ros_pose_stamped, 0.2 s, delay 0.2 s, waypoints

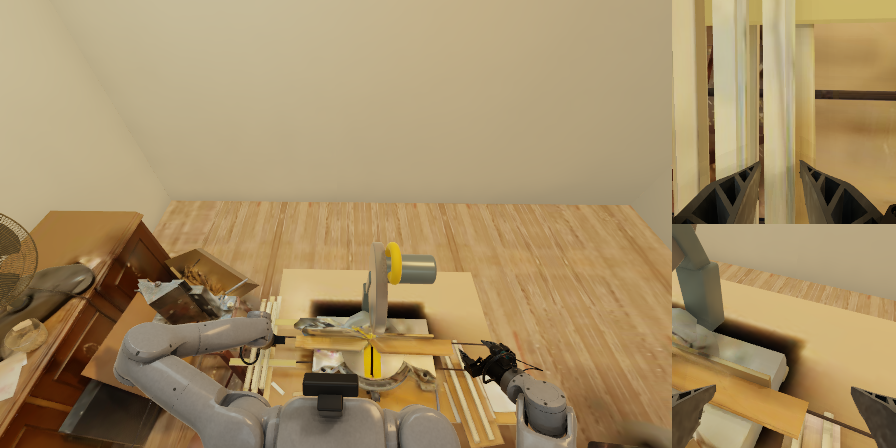R 249 -419 299, 76 25 -60, 33 -94 2, 78. L 305 267 89, 14 9 -99, 1 -100 -8, 22. Camera -80 -26 1239, 66 4 -75, 3 -100 -2
right_pose: {position: {x: 0.2488, y: -0.4191, z: 0.2987}, orientation: {x: -0.880, y: -0.153, z: -0.444, w: 0.067}}
right_gripper: {position: 0.0784}
left_pose: {position: {x: 0.3051, y: 0.2668, z: 0.0888}, orientation: {x: -0.997, y: -0.004, z: -0.071, w: 0.043}}
left_gripper: {position: 0.0223}

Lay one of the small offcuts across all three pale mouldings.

left_pose: {position: {x: 0.3017, y: 0.2633, z: 0.1110}, orientation: {x: -0.997, y: -0.004, z: -0.070, w: 0.043}}
left_gripper: {position: 0.0214}
